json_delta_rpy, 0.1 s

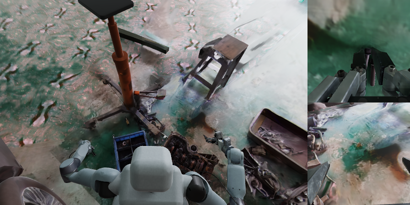R 428 -456 396, 76 29 -58, 38 -93 3, 101. L 341 611 12, 11 14 -98, 80 -60 0, 12. Camera -86 -3 1631, 54 1 -84, 3 -100 1

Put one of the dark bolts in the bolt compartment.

{"left": {"position": {"x": -0.8, "y": -1.1, "z": 4.5}, "grip": 0.00}}
